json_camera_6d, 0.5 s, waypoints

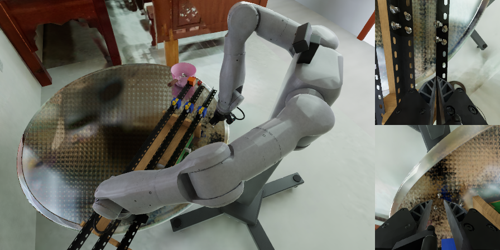R 151 -12 1152, -17 46 87, -71 55 -43, 24. L -195 351 790, 3 58 81, 91 31 -26, 2. Camera 940, 0 -62 -78
{"right": {"position": [0.151, -0.012, 1.152], "rotation": [0.678, 0.699, -0.229, -0.714, 0.552, -0.431], "gripper": 0.024}, "left": {"position": [-0.195, 0.351, 0.790], "rotation": [0.403, -0.752, 0.523, 0.915, 0.310, -0.259], "gripper": 0.002}}

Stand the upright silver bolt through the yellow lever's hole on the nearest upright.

{"right": {"position": [0.145, 0.008, 1.177], "rotation": [0.597, 0.756, -0.268, -0.786, 0.484, -0.385], "gripper": 0.024}, "left": {"position": [-0.195, 0.351, 0.790], "rotation": [0.403, -0.752, 0.522, 0.915, 0.310, -0.258], "gripper": 0.000}}
